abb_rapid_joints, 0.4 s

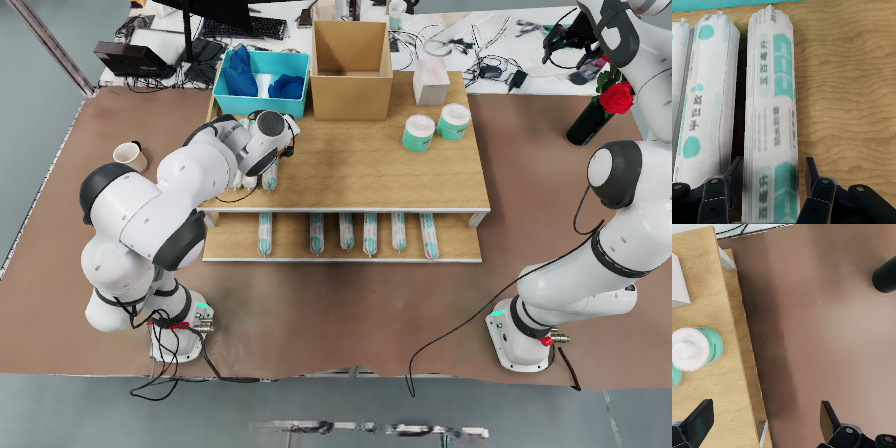R joints -4 7 -2 -80 3 90 5, 601 -570 495, 6 4 -100, -19 -98 -5, 88. L joints 67 -22 -101 -136 1 154 -36, 510 270 190, 41 17 -90, 1 -98 -18, 52. Camera -279 26 1223, 45 2 -89, 2 -100 -1
T_ROB_R: MoveAbsJ [-3.9,7.5,-1.9,-79.5,3.1,89.8,5.4], vmax, fine, tool0;
T_ROB_R: g_MoveTo 87.5;
T_ROB_L: MoveAbsJ [67.3,-22.3,-101.1,-136.3,1.1,154.1,-36.1], vmax, fine, tool0;
T_ROB_L: g_MoveTo 52.3;

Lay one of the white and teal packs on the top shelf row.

T_ROB_L: MoveAbsJ [71.4,-33.3,-106.0,-126.4,3.5,140.5,-36.5], vmax, fine, tool0;
T_ROB_L: g_MoveTo 51.9;
